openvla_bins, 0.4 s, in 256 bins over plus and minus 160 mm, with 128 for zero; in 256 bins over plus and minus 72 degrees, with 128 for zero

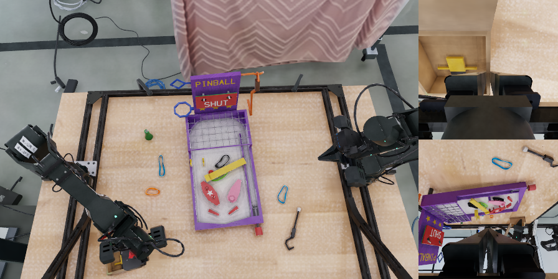R 313 51 830, -71 32 63, 1 90 -44, 0. L -209 348 910, 11 71 70, 96 -25 10, 5. Camera 997, -2 -43 -90

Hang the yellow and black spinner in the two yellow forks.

128 128 128 128 128 128 0 127 128 129 128 127 128 83
